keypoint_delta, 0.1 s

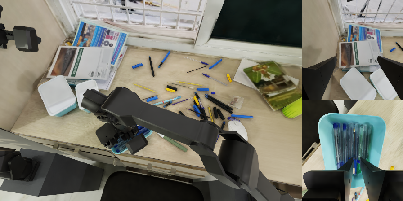R -89 539 179, -7 99 13, -57 -14 81, 13. L -393 325 397, 8 67 74, 99 2 -13, 86. Camera 600, 0 88 48, 100 0 0

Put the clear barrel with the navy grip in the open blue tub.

R529467521501502489493497513 L500500500500499500500499500
